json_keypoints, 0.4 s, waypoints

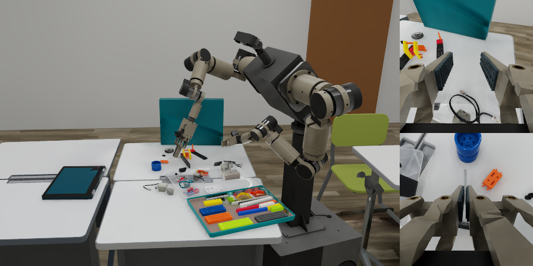R 495 -120 61, 46 8 -88, 18 -98 0, 3. L 244 -61 106, 4 -89 -46, -100 -4 -1, 38. Camera 993 1618 833, -32 -88 -34, -94 34 0
{"right": {"points": [439.8, -129.8, 167.3, 492.9, -108.9, 61.1, 497.0, -131.4, 61.2]}, "left": {"points": [238.9, 46.2, 160.3, 214.4, -61.7, 105.3, 272.8, -59.3, 105.7]}}

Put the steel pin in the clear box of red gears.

{"right": {"points": [438.1, -128.4, 173.3, 490.1, -105.3, 67.1, 495.0, -124.7, 67.2]}, "left": {"points": [238.4, 46.1, 160.3, 214.0, -62.1, 105.6, 273.3, -59.1, 105.5]}}
